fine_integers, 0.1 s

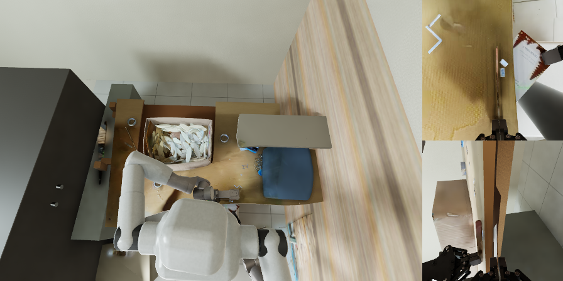R 107 -157 -7, 92 34 -19, -20 -1 -98, 2. L 173 -72 12, -4 -29 -96, -100 -4 6, 0. Camera 63 -46 1204, 36 2 -93, 4 -100 -1
10663,-15713,-728,-14755,10958,-8237,161,17283,-7170,1233,20932,-19875,2505,48

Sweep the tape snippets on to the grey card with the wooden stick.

10665,-15711,-727,-14752,10953,-8242,0,16043,-7254,1235,20946,-19898,2169,0
